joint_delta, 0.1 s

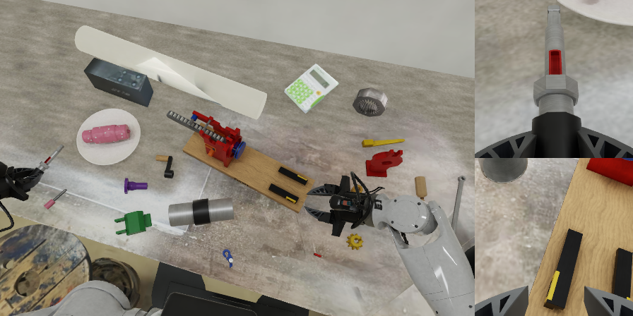R joints -58 -12 52 -110 35 8 61, 378 -172 112, 15 74 -65, 97 1 22, 34. L joints -41 30 34 -71 -31 16 -66, 297 629 43, 68 -23 -70, -32 -95 -1, 26. Camera 105 -29 965, 38 9 -92, 23 -97 0

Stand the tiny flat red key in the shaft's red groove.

R459632492428548521462502 L500500500500500500500474
